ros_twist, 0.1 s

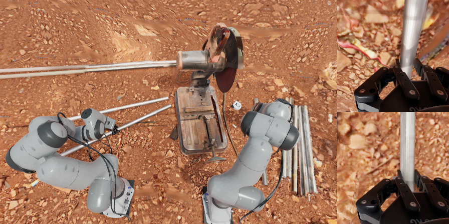R 430 -638 18, -30 1 -95, 6 100 0, 28. L 395 399 23, 16 -25 -95, 84 54 -1, 35. Camera -106 13 1249, 48 2 -87, 8 -100 2

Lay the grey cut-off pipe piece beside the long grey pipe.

right_twist: {linear: {x: -0.009, y: -0.005, z: -0.001}, angular: {x: 0.00, y: 0.00, z: 0.00}}
right_gripper: {position: 0.000}
left_twist: {linear: {x: -0.002, y: -0.003, z: -0.001}, angular: {x: 0.01, y: -0.04, z: 0.00}}
left_gripper: {position: 0.041}
